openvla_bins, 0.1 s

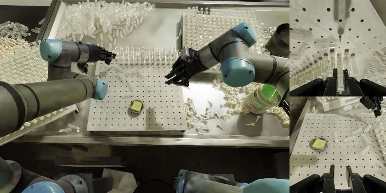R 104 -73 685, -62 34 70, -1 -90 43, 24. L -161 -205 793, 51 -17 84, -71 -64 29, 13. Camera 767, 1 -43 -90

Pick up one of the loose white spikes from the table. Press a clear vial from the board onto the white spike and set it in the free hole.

128 128 128 128 128 128 71 128 128 128 128 128 128 0
